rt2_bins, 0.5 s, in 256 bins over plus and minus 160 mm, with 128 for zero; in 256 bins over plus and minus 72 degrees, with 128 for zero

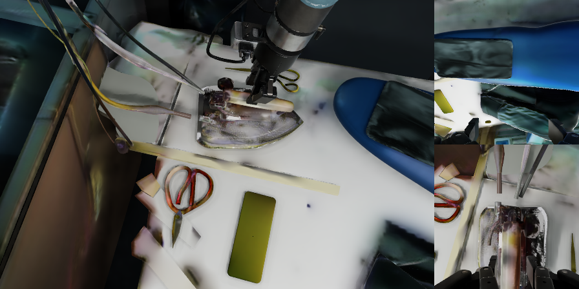R 502 -144 130, 13 -18 -97, -89 -46 -3, 41. L 370 368 436, 48 0 -88, 0 100 0, 87. Camera 948 -15 862, -38 -17 -91, -47 88 3

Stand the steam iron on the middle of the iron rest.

0 130 125 111 128 128 128 139 128 128 128 128 128 128 0
